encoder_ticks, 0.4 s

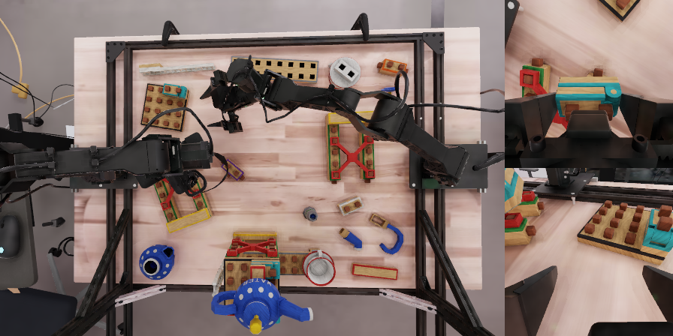R joints -23 149 107 11 -34 -18, 164 179 43, -23 88 -42, 97 25 -1, 79. L joints 5 84 55 -69 -1 66, 22 256 91, 1 14 -99, 49 -86 -12, 63. Camera -2 8 850, 0 5 -100, 0 -100 -5
1788,3738,3263,2178,1666,1847,79,2102,3007,2674,1265,2037,2793,63

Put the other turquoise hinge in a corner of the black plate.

1788,3738,3263,2178,1666,1847,80,2410,3088,2709,1246,2116,3392,48
